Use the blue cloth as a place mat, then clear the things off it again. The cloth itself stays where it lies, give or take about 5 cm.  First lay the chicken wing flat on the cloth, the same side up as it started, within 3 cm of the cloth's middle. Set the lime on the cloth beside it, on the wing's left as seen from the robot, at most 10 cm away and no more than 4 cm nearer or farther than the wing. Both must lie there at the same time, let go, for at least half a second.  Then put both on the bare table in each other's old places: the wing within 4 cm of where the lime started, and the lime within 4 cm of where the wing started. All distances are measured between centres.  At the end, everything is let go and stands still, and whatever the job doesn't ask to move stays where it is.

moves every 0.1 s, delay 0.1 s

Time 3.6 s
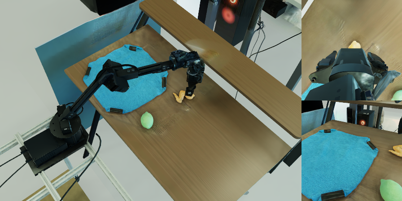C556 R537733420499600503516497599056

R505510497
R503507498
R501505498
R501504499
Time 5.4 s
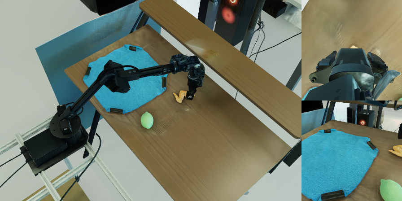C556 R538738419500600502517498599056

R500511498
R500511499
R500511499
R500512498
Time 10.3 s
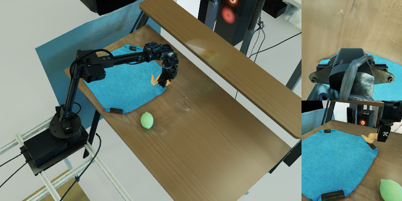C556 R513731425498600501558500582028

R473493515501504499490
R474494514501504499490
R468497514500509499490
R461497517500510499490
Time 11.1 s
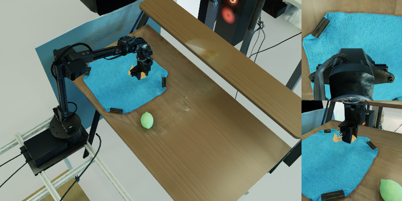C556 R491732434498600502579500561028

R475502512501503499490
R484507508501502499490
R490512505501503499490
R491513503500502500490
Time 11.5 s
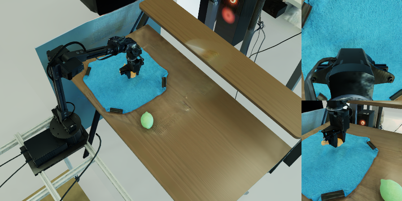C556 R484736437500600503585499553028

R492511504500501500490
R493509504
R493508504500500500490
R493507503
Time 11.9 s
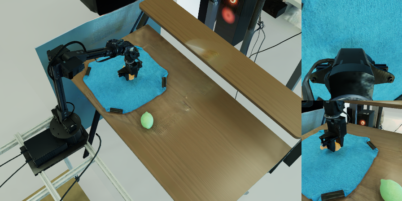C556 R482739438501600504587498549028

R494506503500500500490
R494506503499500501490
R494506503499500501490
R495504503
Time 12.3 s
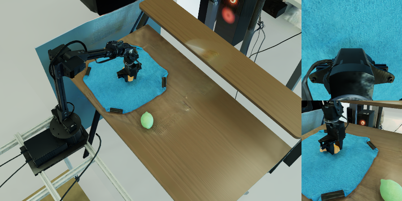C556 R481742438500600503588498547028

R496501502
R496500502
R496500502
R496499502
R496500502
R496500502
R496500502
R496500502
R496499502
R496499502
R496500502
R496500502
R496500502500499500529
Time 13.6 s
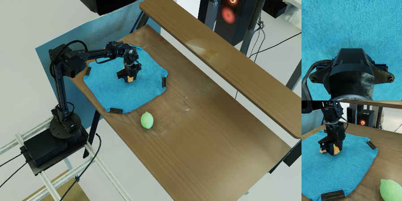C556 R481743439500600503589498546028

R496500502500499500529
R496499502500498500521
R496499502
R496499502
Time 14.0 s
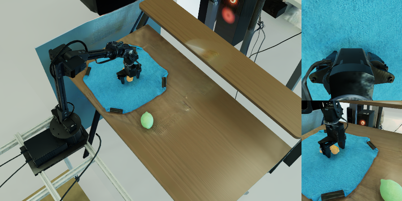C556 R481743438500600503589498546055

R496499502
R497499502
R497476502
R497453501
R504452484500504499500
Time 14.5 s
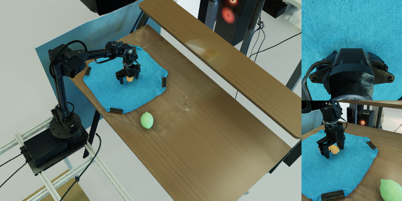C556 R480740438498600501589501546056

R512460469502508498500
R514476461501510500500
R515488460501510500500
R513493462500509500500
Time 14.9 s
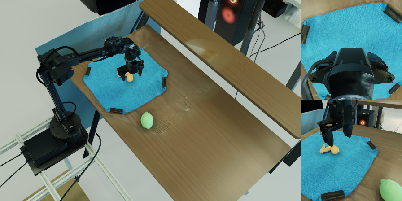C556 R485727428501600503592498538056

R507495475500506501500
R507497476500506501500
R508498469500506501500
R511498462500508501500
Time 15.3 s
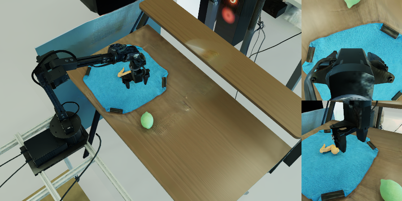C556 R489726417502600503595497531056

R507497475500507501500
R506499475500506501500
R508500470500506501500
R510501467500508501500
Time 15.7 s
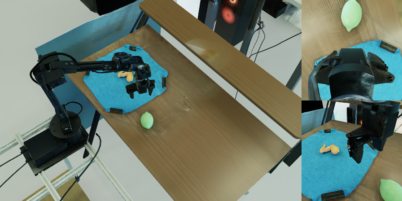C556 R493726408502600502597497525056

R506501476501506501500
R505504482501505500500
R504507485500505500500
R504508487500504501500
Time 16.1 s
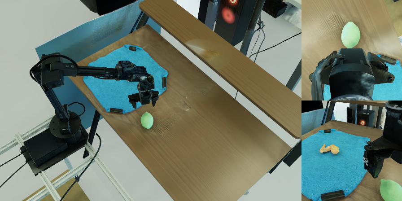C556 R496726397503600501599497516056

R503508489501503501500
R502507491
R502505493501502500500
R502505494
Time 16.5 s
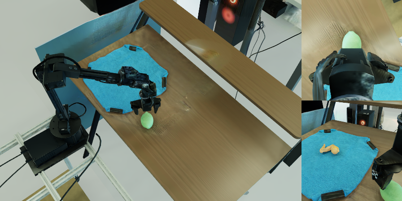C556 R497729393502600501599497513056

R501505494500502501500
R501504494
R501504495501502500500
R501502497
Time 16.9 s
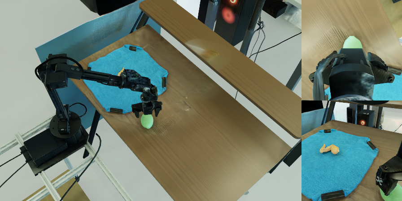C556 R498731390502600501599498510056

hold
hold
hold
R499508500
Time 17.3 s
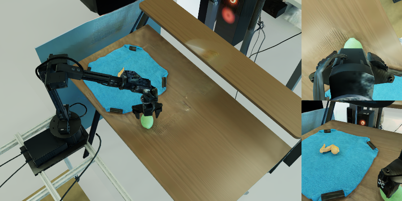C556 R499731390502600501600497509056

R499515501
R499517501
R499514501
R499511501
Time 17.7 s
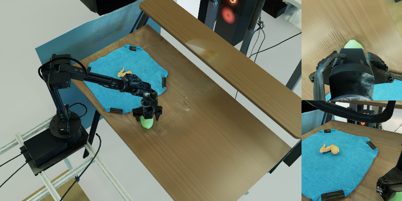C556 R499736390503600501600497510056

R499509501
R499508501
R499508501
R499508501
